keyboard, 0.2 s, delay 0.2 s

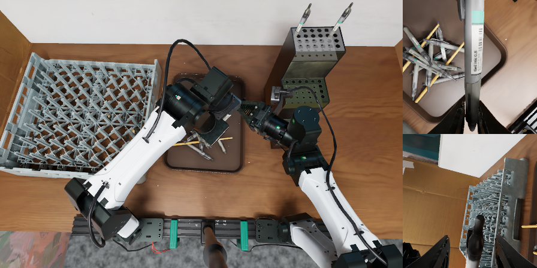R 99 624 303, -78 15 61, 29 95 13, 34. L 29 645 244, 28 95 15, 68 -9 -73, 10. Camera 906, -1 94 34, 100 1 0

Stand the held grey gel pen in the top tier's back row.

R> x1 L> a1 x10
